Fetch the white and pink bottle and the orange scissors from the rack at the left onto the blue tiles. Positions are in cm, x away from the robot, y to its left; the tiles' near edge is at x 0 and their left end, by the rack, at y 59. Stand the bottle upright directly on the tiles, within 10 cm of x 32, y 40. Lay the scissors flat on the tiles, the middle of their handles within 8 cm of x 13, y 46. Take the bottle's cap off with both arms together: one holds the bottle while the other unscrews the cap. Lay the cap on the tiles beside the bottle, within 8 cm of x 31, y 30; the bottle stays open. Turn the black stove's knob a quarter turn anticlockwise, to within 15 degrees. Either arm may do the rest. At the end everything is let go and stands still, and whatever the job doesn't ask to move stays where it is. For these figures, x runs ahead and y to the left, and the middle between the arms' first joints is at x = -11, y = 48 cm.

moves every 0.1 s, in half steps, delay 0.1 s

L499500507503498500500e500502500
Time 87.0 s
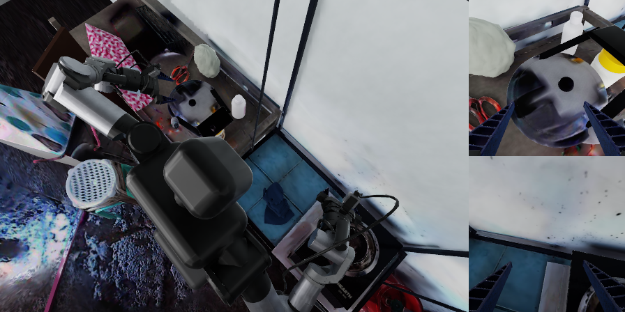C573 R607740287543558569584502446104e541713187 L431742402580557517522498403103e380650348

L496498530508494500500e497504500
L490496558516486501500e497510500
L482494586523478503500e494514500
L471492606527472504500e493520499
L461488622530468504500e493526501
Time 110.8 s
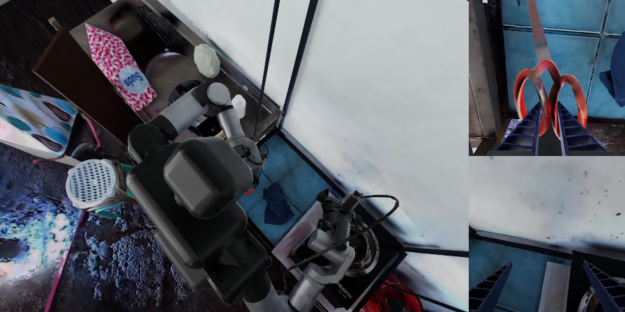C573 R607740287543558569584502446104e541713187 L515778305510599509573499432025e480691356

L497558503511502491490e469584480
L494550500510500493490e469578475
L493542499510500493490e467568476
L492536500508498494490e470558476
L492528497507498496490e473548476
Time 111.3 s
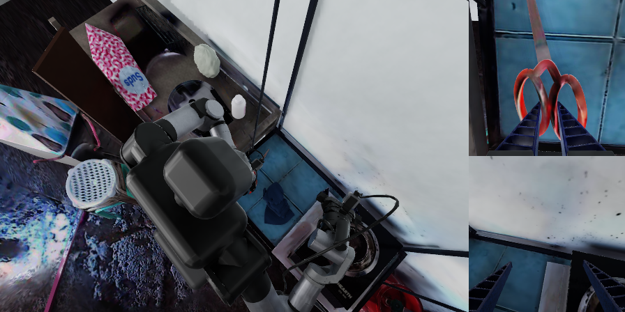C573 R607740287543558569584502446104e541713187 L515790306519596519572500431025e473709351

L493522499507496496490e477538480
L493514496e483528486
L493508499e489516492
L497504500e494506497
hold
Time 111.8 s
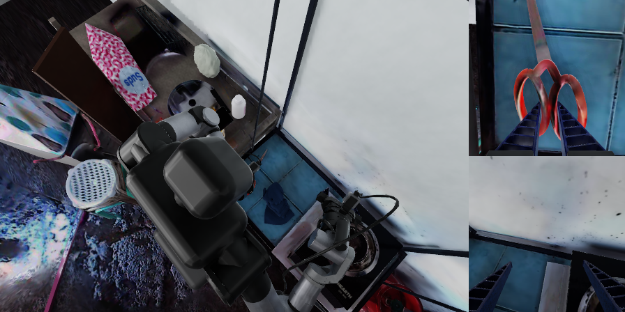C573 R607740287543558569584502446104e541713187 L514793306520595522573500432025e469716347

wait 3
L500502500
L500506500
L500506500
L499508499
L500508497e513488501
L499508499e516486501
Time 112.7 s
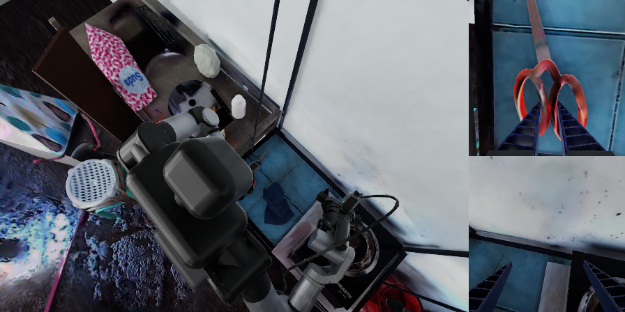C573 R607740287543558569584502446104e541713187 L513795306520596522574500433025e469716347

L503504503
L500506500
L500506500
L501504499
hold
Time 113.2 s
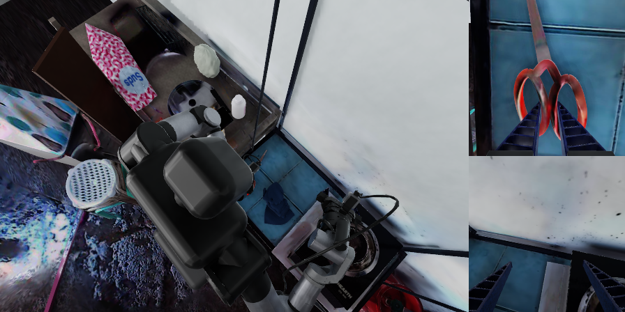C573 R607740287543558569584502446104e541713187 L514796306520595522574501432025e470714347

Le508494500
Le507494501
hold
hold
hold
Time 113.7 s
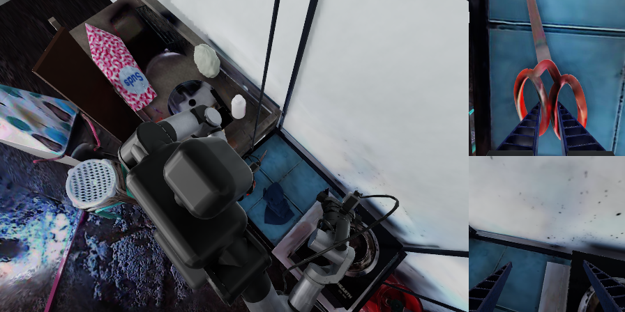C573 R607740287543558569584502446104e541713187 L514797306520595522573500432025e471714347

L500500500501500499514
L500500500501500499512
L499500501500500500510
hold
hold
hold
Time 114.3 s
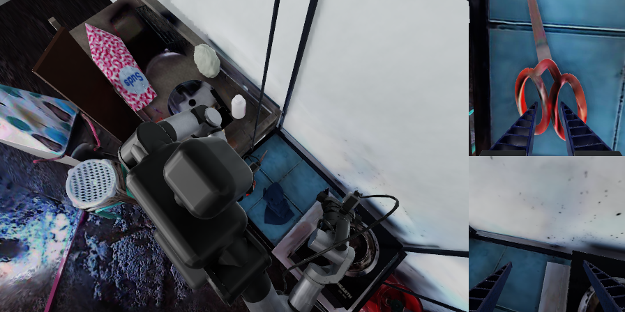C573 R607740287543558569584502446104e541713187 L514797306520595522573500432036e471714348

L499488499
L496476496
L496470493
L496472496
L497478497e517478506
L499488499e516482504
